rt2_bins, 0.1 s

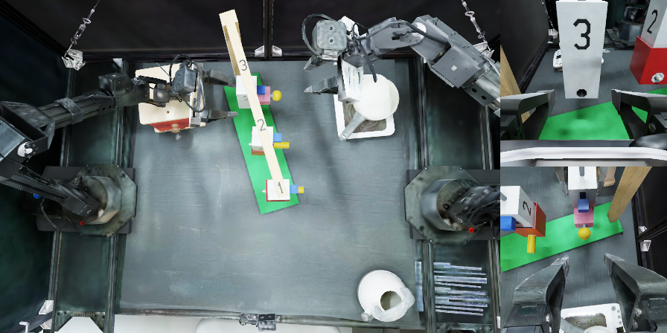R 254 -86 253, -2 68 -74, 100 1 -2, 39. L 252 83 140, -2 -97 -24, -100 2 0, 64. Camera 3 2 851, 11 5 -99, 1 -100 -5

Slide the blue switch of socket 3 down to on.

0 128 129 128 128 128 128 98 128 136 133 128 128 128 3
